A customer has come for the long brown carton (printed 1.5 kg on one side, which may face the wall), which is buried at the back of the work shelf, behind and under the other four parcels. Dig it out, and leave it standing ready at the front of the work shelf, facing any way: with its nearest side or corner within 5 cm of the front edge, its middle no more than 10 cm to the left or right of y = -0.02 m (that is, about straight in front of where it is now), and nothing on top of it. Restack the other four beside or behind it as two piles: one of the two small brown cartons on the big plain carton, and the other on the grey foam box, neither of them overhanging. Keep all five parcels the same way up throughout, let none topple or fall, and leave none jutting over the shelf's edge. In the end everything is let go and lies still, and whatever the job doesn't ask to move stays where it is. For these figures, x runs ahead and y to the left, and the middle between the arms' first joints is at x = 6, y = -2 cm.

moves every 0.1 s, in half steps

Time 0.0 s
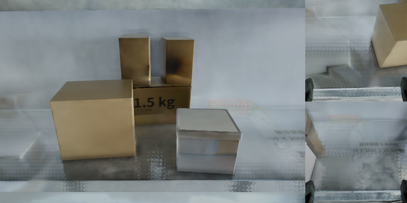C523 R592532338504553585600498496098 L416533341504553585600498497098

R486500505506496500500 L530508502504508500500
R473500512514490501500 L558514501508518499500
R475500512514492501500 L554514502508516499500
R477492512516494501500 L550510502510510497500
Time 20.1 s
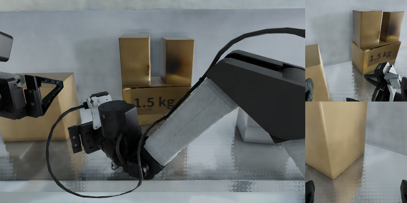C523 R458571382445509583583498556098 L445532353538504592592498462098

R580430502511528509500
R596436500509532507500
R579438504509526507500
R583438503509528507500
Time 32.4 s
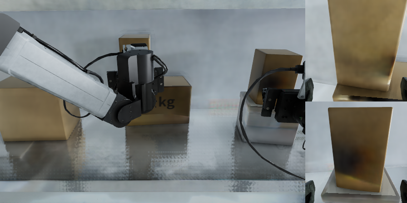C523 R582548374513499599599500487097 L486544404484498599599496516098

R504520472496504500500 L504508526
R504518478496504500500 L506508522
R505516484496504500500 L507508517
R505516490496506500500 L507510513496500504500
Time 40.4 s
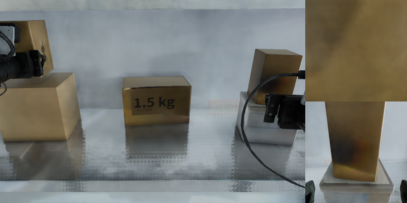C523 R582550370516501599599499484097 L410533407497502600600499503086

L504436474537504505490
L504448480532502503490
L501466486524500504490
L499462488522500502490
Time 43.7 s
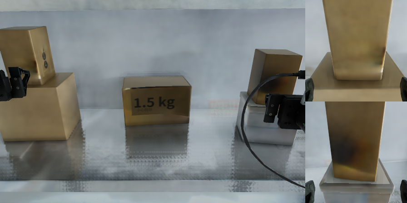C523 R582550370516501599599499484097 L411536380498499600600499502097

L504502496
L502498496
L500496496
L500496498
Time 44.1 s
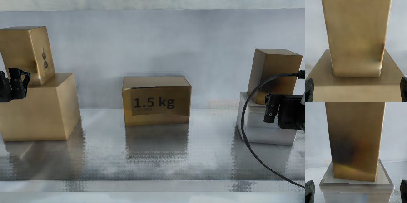C523 R582550370516501599599499484097 L411537380499500600600498501097

L500496500
L500496500
L500496500
L500496500
L500494500
L500496500
L500496500
L500496500
L500496500
L500496500
L500496500
L500496500
L500496502
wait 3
L500496500
hold
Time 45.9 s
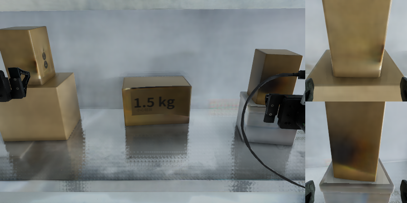C523 R582550370516501599599499484097 L411536380499500600600498501097

hold
hold
R472508500496490500484 L528510500498506500487
R444516498490480501484 L554522498494510500487
R422526502486474501467 L578534496490516501472
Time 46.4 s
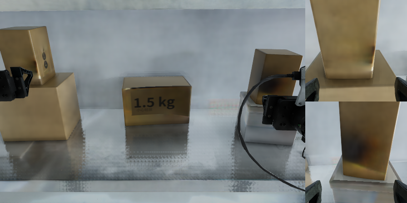C523 R576551370509503600600499491076 L417536380504499600600498496080

R420530504484474501476 L582548493484516501479
R424530508482474501487 L574564494478512502489
R427528520484476501478 L570578498476510502481
R424524530484476501478 L568584501474510504481
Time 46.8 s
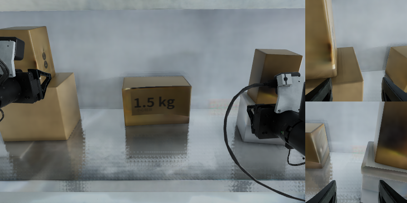C523 R565556371496511599600497504048 L430537379514502599599498486056

R421518538488474503488 L565586505476510504490
R442498529496480504500 L541574505478504506500
R447488536500480506484 L539574509480504506484
R444484547502480506484 L545570510484506505484
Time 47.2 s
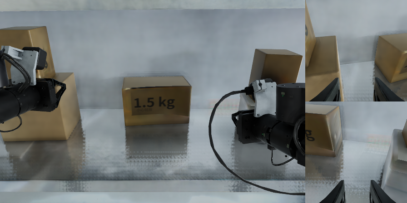C523 R556564375486522597599496515029 L439544380520510597598498480039

R431496562498476506491 L559574515482510505491
R442494547500480506500 L545562510486508505500
R444492551502480506488 L541556515490506505488
R442490557502480504488 L544550519492506503488
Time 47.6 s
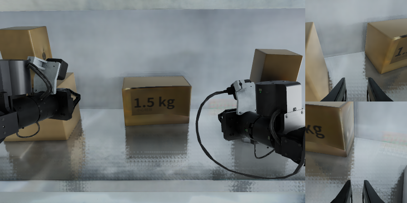C523 R548568383477527593597497525015 L448553383526518595596498474025

R435496569500478504494 L556558526492510503493
R448496554502482502500 L544546521494508502500
R454496548502482502492 L544534525496508502490
R459496541504484500492 L544522527500508500490
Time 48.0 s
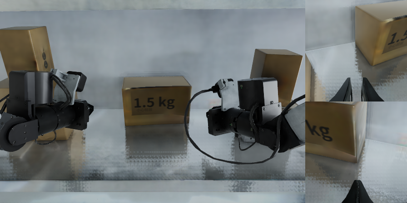C523 R539571392468530590594499533000 L458563387532525591595499468011

R459496545504484500500 L551524530500508500495
R465496539502486500500 L544528525498508500500
R476494528504488500500 L527518516
R485488517504492500500 L521510512502504500492
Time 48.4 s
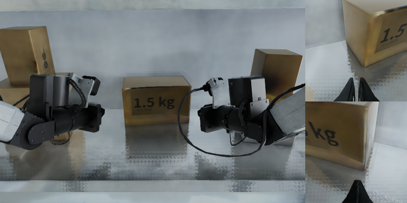C523 R535572397463531588592500539000 L464567390535527590593499464004

R493492511504496500500 L521508512502504500492
R495492510 L525514512
R497492512 L523518510498504500500
R497492512 L519518507
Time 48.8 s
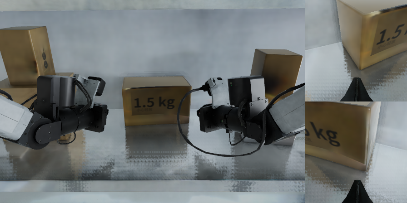C523 R534572397462531587592500540000 L467568392537527589592499462000

R497492510 L515516507
R498492506 L517514507498502500500
R500494502 L515516509
L510512505
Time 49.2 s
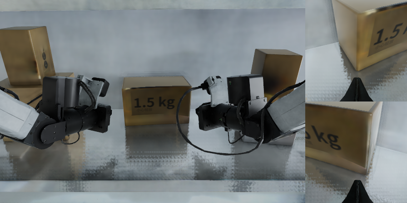C523 R533571398462529588592499540000 L469569393538528588592499461000

L506512502
L504512500
L502510500
L502510500
L502512500
L502510500
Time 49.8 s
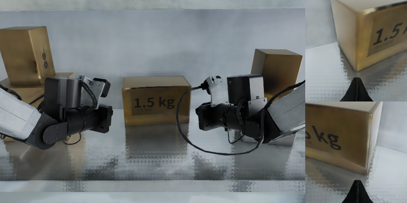C523 R533571398462529588591499540000 L469570394538528588592499461000

L500508500
L500504498
hold
L500504498
L500504498
L500504498
L498504498
L498504498
L500504498
L500504498
L500504498
L498504498
L500504498
L500504498
L500504498
L500504498
L500504498
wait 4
R500506530 L504506530
R501512558 L509514557500502500500
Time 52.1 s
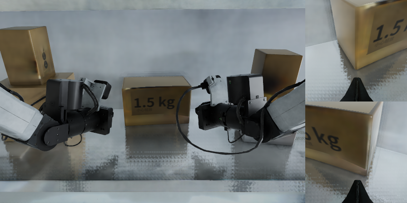C523 R533571398461529588591499541000 L470571394538529588592499461000

R499516560 L511510563
R503524568 L510490575506502498500
R502522570 L509472586512502497500
R500516578 L509470592512502497500
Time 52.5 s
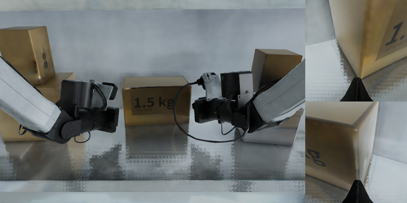C523 R533572411462528588592500540000 L472577405537532587592498461000

R503514582 L506476596510504497500
R502518580 L503480594508504499500
R502522556 L501480568506504500500
R491528537494498496500 L512484549504504502500
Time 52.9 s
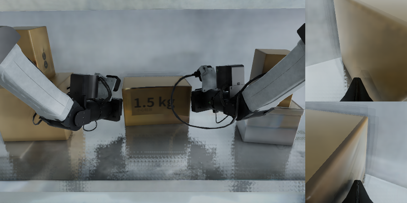C523 R533570423462525589592499539000 L473575418537528588592497462000

R480534522492498495500 L521490532
R452526506494488498500 L546482520504514500500
R433516491498480500500 L564476503508522497500
R426512478498474502500 L569472490508526495500
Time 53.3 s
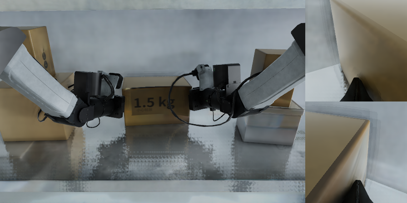C523 R531570426461525589592499540000 L474574421538528588592497461000

R405506465500464504500 L590464477509536493500
R380498453500454506500 L614454465511546491500
R380498451500454506500 L616454465513548491500
R381500445500454506500 L613456457511548491500
R383504437500454506500 L614458449509548491500
R384506423498452506500 L613462433509548491500
R382510409496452506500 L612466419507550491500
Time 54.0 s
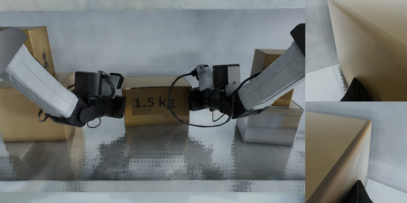C523 R531570426461524589592499540000 L475574421538527588592497461000

R385510411496452506500 L612466421507550491500
R383510397494452504500 L613464407505550492500
R382508407494452506500 L612462417507550491500
R381506413494452506500 L610462425507550491500
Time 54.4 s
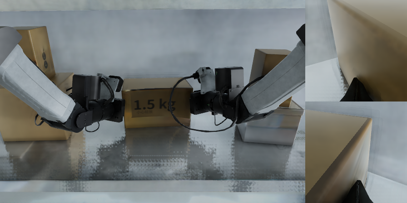C523 R531570421461524589591499540000 L475575416539527588592497460000

R380506407494452506500 L610460417507550489500
R380506409496452506500 L610458423507550489500
R381504413494452506500 L608458425507548489500
R382504399494452506500 L609456413507550489500
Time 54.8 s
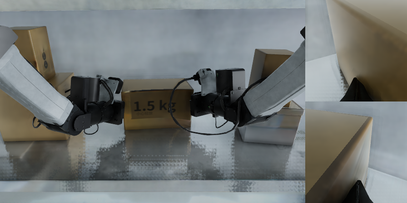C523 R531571418461524589592499540000 L475575413539528588591498460000

R382504403494450506500 L608456417507548489500
R382504407496450506500 L608456421507550489500
R381502397497450508500 L607454411509550487500
R382500403497450508500 L606454417509550487500
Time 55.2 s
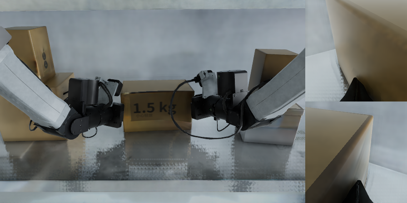C523 R531571413462525589592499540000 L475576408540528587591498459000

R382502409497450508500 L606454421509550487500
R386500399497452508500 L605452413509548487500
R386498405497452508500 L604450419509548485500
R386498409497450508500 L604450425509548487500
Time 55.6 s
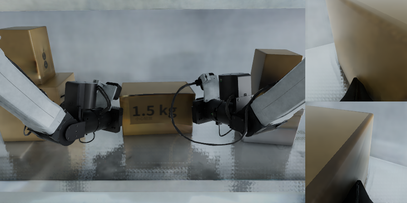C523 R531571409462525589592499539000 L475576404539529587591498459000

R388496401497450508500 L604448416509550485500
R388496407499450510500 L602448424511550485500
R390498384497452510500 L599448402511550485500
R390494402499452510500 L602446418511548485500
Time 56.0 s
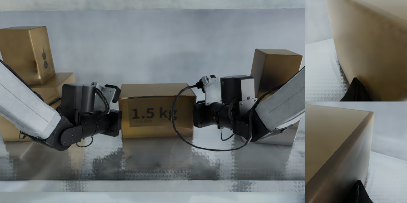C523 R531572403462526589592499539000 L475577398540530587591498459000

R393494388499454510500 L599446404511548485500
R392492404499452510500 L600444420511548485500
R395492388499452510500 L597444406513550483500
R396490380499454512500 L596442396513550483500
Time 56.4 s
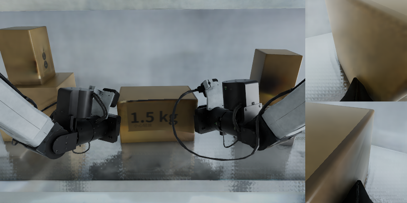C523 R531572396464527589592499538000 L475577391540531587591498459000

R397490390499454512500 L595442406513550483500
R401488386499454512500 L595440402513550481500
R402486383501454512500 L594438400513550481500
R403486395501454512500 L593438410513550481500
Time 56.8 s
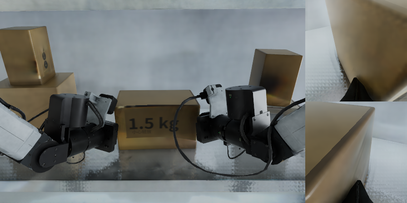C523 R531573386465527590593499537000 L474578382541531586591499458000

R405484391501454514500 L593436404513550481500
R405480387501456516500 L592434400512550479500
R407480371501458516500 L591434386512550477500
R409478393501456516500 L591432406512550477500
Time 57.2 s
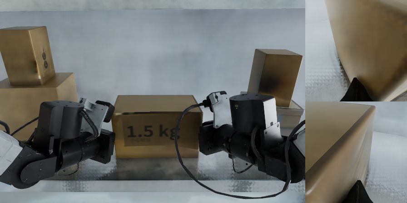C523 R531573375466527590594499535000 L474578372541532585590499457000

R410476397501458516500 L591430408514550477500
R412476403499458518500 L591430412514552475500
R413476393499458518500 L591430402514552475500
R414474405500458520500 L591428412512552475500
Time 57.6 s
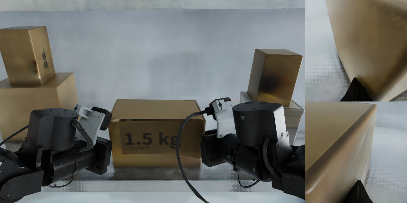C523 R531574366468528590594499534000 L474578364542532585590500455000

R415472418502458520500 L590428425512550475500
R415472437502458520500 L592426441512550473500
R416472449502456520500 L590426451512548473500
R433480463501464516500 L574436466512538477500
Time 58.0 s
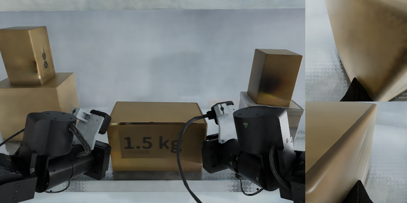C523 R531574362469528591595499533000 L474578362542533584589500455000

R452490474501474510500 L558446477511528481500
R466496477499480508500 L543452483511522483500
R482502481498488504500 L529458490509516487500
R497508486498494500500 L514464495507510489500
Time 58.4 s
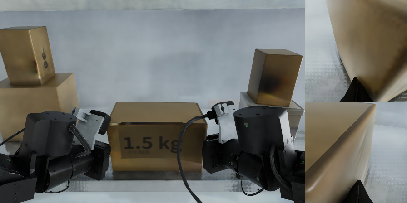C523 R531574362469528591595499532000 L474578361542533585590500455000

R511514491498500498500 L500470500507504493500
R529510490498500498514 L482466499507504493514
R547506486496500498508 L466464497506504494508
R554490476494498496527 L457450485504502496526
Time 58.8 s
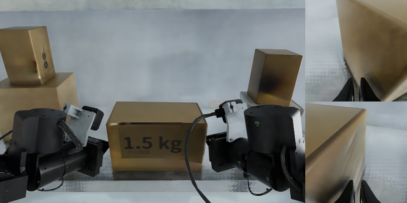C523 R535571361469526592595501532013 L470574361542528586590498456013

R552480468491496493520 L458448475500500500519
R549482460487496487539 L455452465494498506539
R549484460483498483527 L449454466489494511527
R551480460481500483540 L445448466487490511540
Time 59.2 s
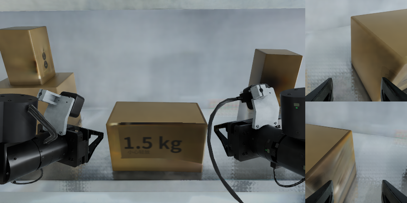C523 R542560356468523592595503532061 L464563357542525587590497457060

R555482460479500484527 L441448467487488511527
R549494462478500482530 L443462468485488511531
R541502465478498482517 L446474472485488511518
R524522476481496483509 L460492481487490509509
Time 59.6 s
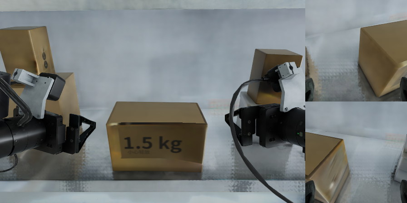C523 R550551352470527592595502531097 L458555352538529588592497461097

R513530485483498487500 L473498488491492507500
R505530492487498489500 L481498493494494504500
R502522494491498493500 L486488497
R502512496494498494500 L490480499
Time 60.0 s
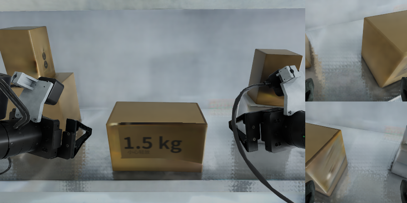C523 R551554350470532590595500531097 L456557351536534587593499462097

R500508498496498496500 L490476501
R500506500 L492478501504496498500
L494486500
L496496500
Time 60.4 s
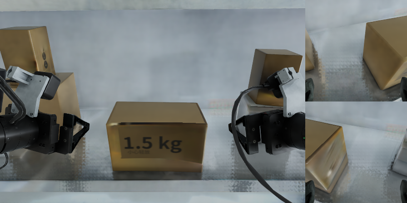C523 R551555350470534589595500532097 L455554351535533588593499464097

hold
hold
hold
hold
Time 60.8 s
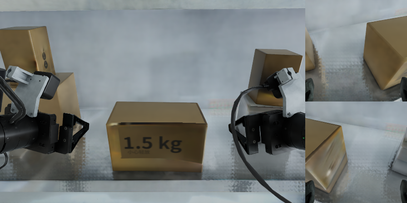C523 R551555350470534589595499532097 L455554351534533588593499464097

hold
hold
hold
hold
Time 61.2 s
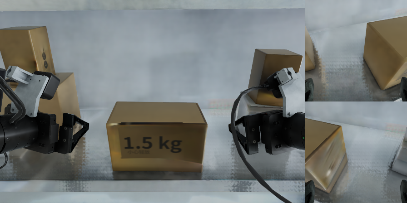C523 R551555350470534589595499532097 L455554351534533588593499464097

hold
hold
hold
hold
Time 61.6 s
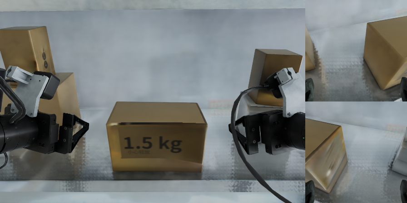C523 R551555350470534589595499532097 L455554351534533588593499464097

done
